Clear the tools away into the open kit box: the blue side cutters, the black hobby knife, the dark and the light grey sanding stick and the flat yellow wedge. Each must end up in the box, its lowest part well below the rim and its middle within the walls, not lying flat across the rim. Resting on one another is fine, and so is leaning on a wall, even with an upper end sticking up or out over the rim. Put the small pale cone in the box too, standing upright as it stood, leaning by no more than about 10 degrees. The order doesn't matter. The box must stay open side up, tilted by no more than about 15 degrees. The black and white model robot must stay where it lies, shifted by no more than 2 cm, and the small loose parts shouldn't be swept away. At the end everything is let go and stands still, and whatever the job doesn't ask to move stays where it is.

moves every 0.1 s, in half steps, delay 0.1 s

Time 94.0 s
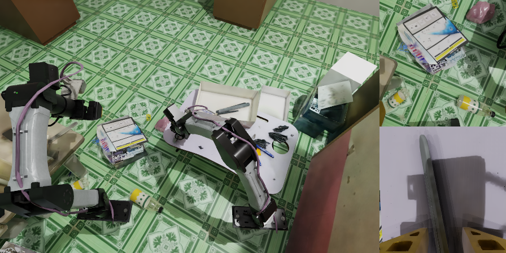C558 R480721382488589545586532461026 L400648358504589545600499494094

R520492494497500493500
R515492499
R508492502
R503492507
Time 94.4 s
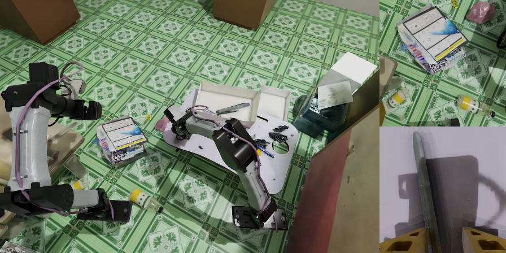C558 R483721381492590542588526461026 L400648358504589545600499494094

R498490508
R496490507
R494492507
R494492507
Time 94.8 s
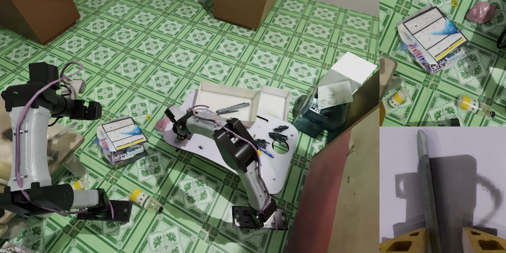C558 R483722380492591542588526460026 L400648358504589545600499494094

R493492507
R493492507
R493492507
R493492507
R493492507
R495494505
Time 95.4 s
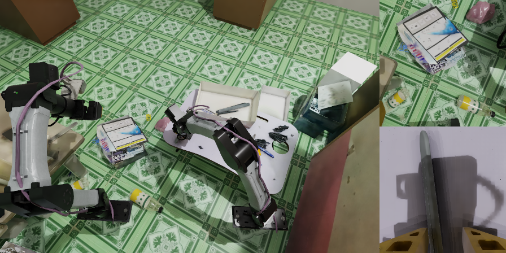C558 R483721381492590542588527460026 L400648358504589545600499494094

R495494503
R497494504
R498496502
R498496502
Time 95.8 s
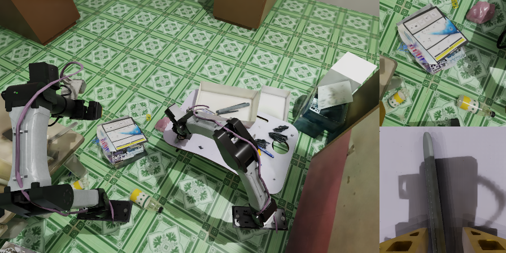C558 R483721381491590543588527460026 L400648358504589545600499494094

R498498500500500500488
R496500497498500502488
R492500500499500504493
R489500502
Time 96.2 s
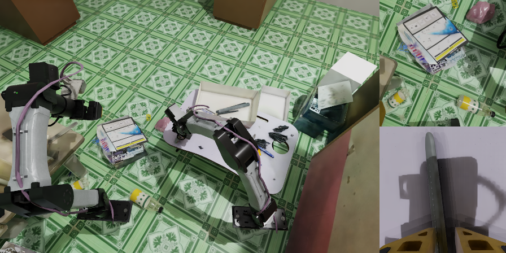C558 R483721381491590543588527461015 L400648358504589545600499494094

R485500503501500506500
R481500504500502508500
R478500508502502511500
R478502508502502511500
R476504507501500513500
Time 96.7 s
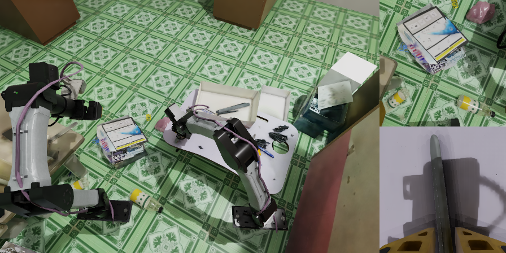C558 R481720383489589545586531460015 L400648358504589545600499494094

R476508507501500513500
R479510504500500510500
R484514499497500505500
R489516496495500503500
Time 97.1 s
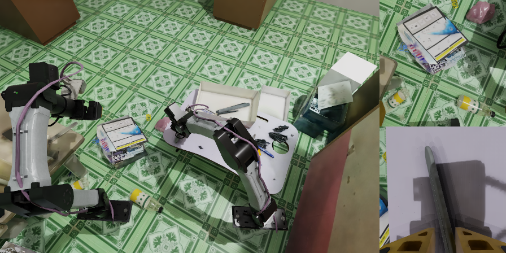C558 R480719384487587547585535461015 L400648358504589545600499494094

R491518494495500503500
R493516494
R493518494
R493516494
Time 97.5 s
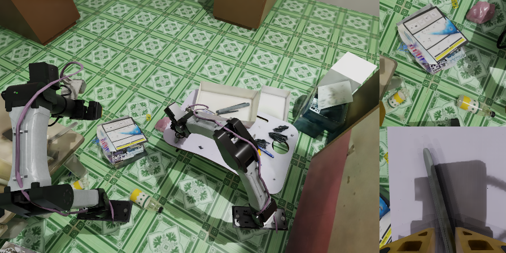C558 R479719384486587547585535460015 L400648358504589545600499494094

R495516495
R496516497
R498516498
R498514498
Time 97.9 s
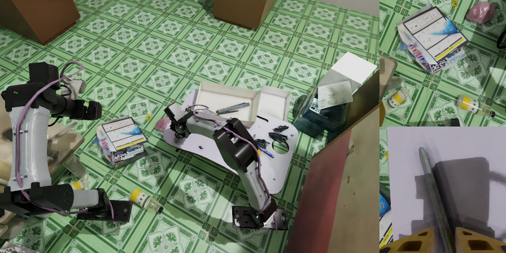C558 R479721383485588546584535460015 L400648358504589545600499494094

R498506500
hold
hold
hold
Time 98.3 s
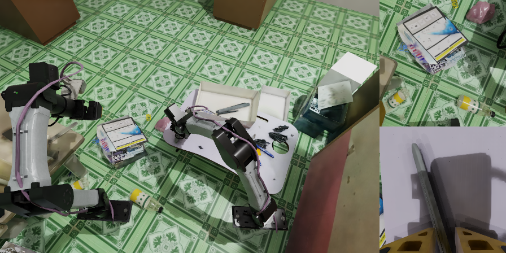C558 R479721384485588546584535460015 L400648358504589545600499494094

hold
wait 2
R500500498500500500495
R500500498500500500495
hold
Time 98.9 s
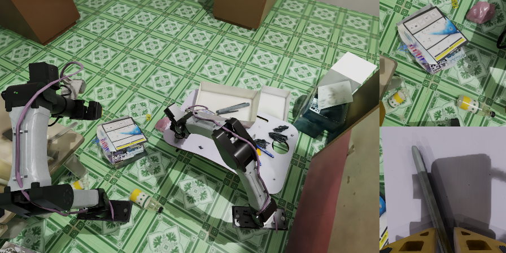C558 R479721384485588546584536460011 L400648358504589545600499494094

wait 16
R502502498
R504504499498504498500
R505504497498506498500
R505506497498510498500
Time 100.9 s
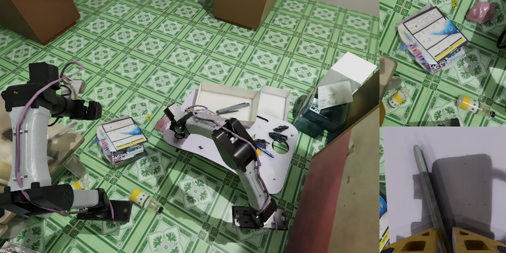C558 R478721384485587546584536459011 L400648358504589545600499494094

R505506497498508498500
R507506497498506498500
R506506499
R506506499
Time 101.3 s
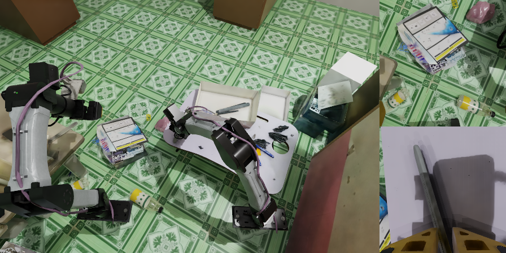C558 R478721384486587547582537457011 L400648358504589545600499494094

R506506499
R506506499
R506506499
R506504499
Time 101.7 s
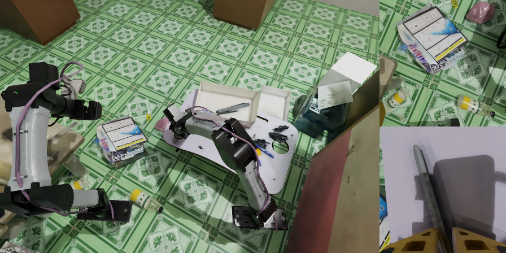C558 R479721383486587547582536456011 L400648358504589545600499494094

R504504501
R504504501
R502504502
R502504502
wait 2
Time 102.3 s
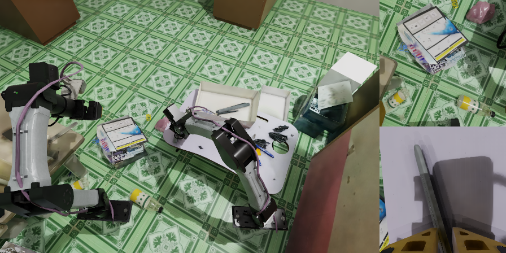C558 R479721383487588547582536456011 L400648358504589545600499494094

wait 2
R502504500
R500504500
hold
R500486500502498502515
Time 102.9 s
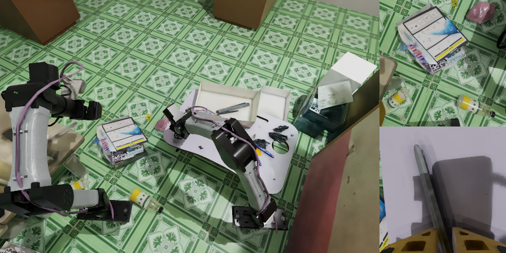C558 R479721383487588546582535456011 L400648358504589545600499494094

R502470500505500505515
R499426504512498511509
R500388502517498516500
R502342502524498523500
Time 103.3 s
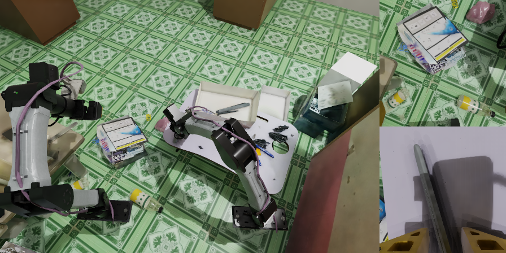C558 R480720382488588546583535456025 L400648358504589545600499494094

R496298509535496530500
R519292496537488528500
R550308478535482519500
R585360452526472503500
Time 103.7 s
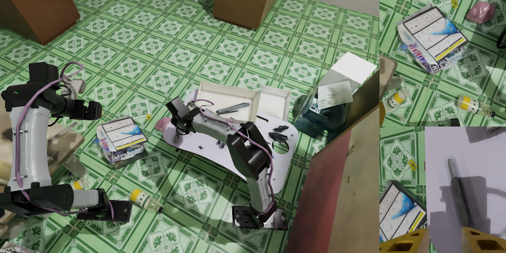C558 R484697380479580556580547463025 L400648358504589545600499494094

R600398439520466494500
R607430426515458485500
R608444420512456482500
R606448420512452480500
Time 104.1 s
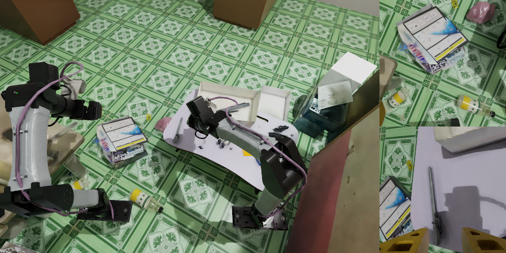C558 R506688368479581555589539477025 L400648358504589545600499494094

R607448418512450480500
R607452416512448480500
R608458414510448480500
R608464412510446480500
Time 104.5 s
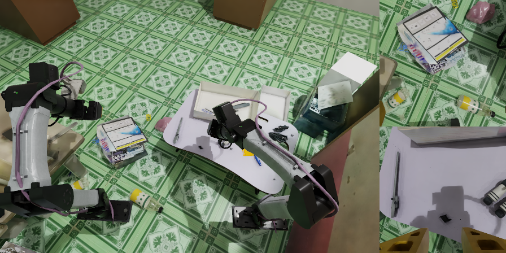C558 R524684358479582553595530492025 L400648358504589545600499494094

R606472410508444479500
R609492418508442479500
R607510426509440477500
R603540446508438479500
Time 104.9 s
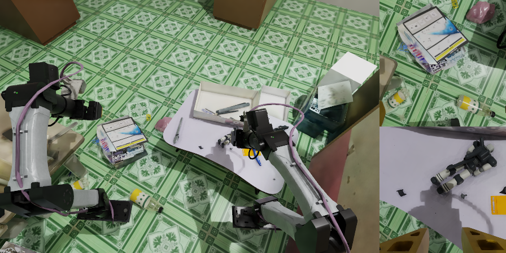C558 R548684346481585549598517507025 L400648358504589545600499494094

R593556464510436482500
R585568485513434484500
R579572502517434485500
R574568517523436486500
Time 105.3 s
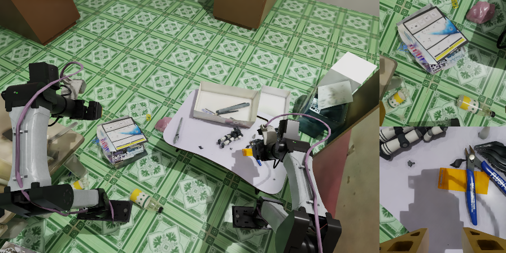C558 R568698339480590538596512524025 L400648358504589545600499494094

R574558529528440485500
R556536534531448486500
R542518535531456486500
R518498532531468490500
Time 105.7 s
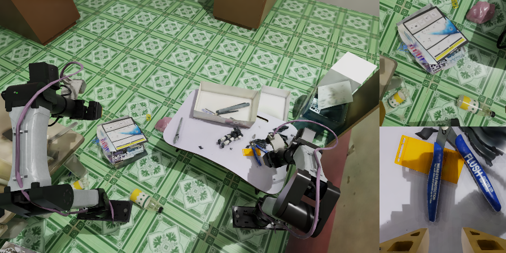C558 R581711339476591534590507544025 L400648358504589545600499494094

R503486527527478495500
R493480523523484499500
R492480519520490500500
R490482516518492502500
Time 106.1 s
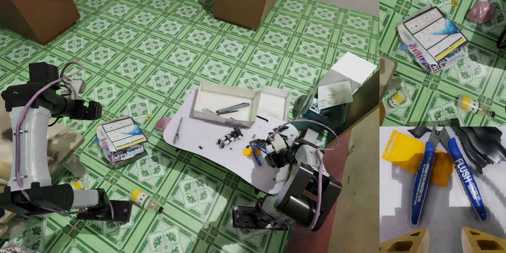C558 R581711341476590536587503549025 L400648358504589545600499494094

R491482514516494503500
R491482512514496503500
R496484509512498500500
R497488505508498500500
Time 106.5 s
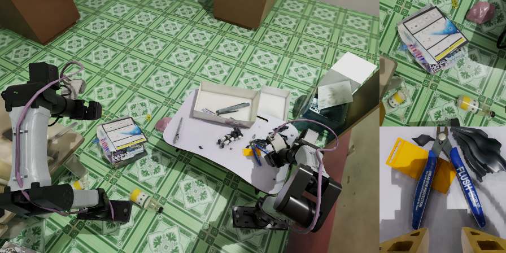C558 R580709342474588541586501552025 L400648358504589545600499494094

R498496502
hold
hold
hold
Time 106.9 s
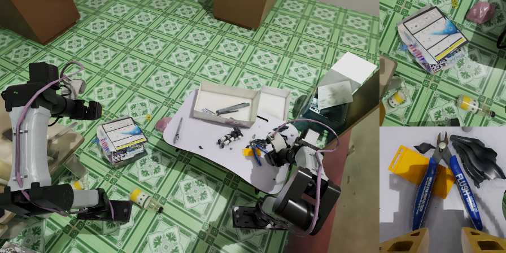C558 R580708343474587543585500552025 L400648358504589545600499494094

hold
R500502498498502500540
R500502498498502500540
R500502498498502500540
R502500500498502500527
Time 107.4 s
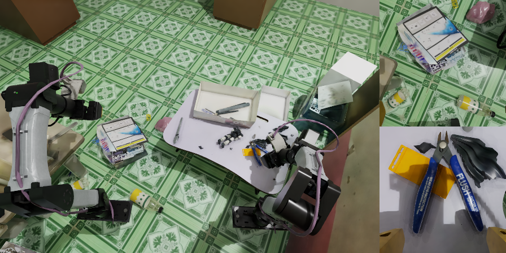C558 R580709343474587542585500552080 L400648358504589545600499494094

R502500500498500500518
hold
hold
hold
